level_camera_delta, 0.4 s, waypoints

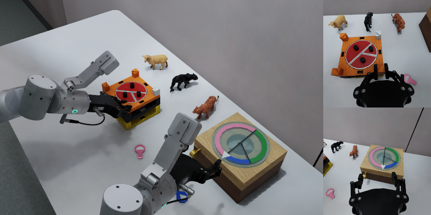R 79 562 423, 57 37 73, 80 -2 -60, 71. L -102 624 640, 64 57 51, 62 1 -79, 16. Camera 717, 0 70 71, 100 0 0

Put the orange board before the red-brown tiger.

R500500500 L510475493500501500484
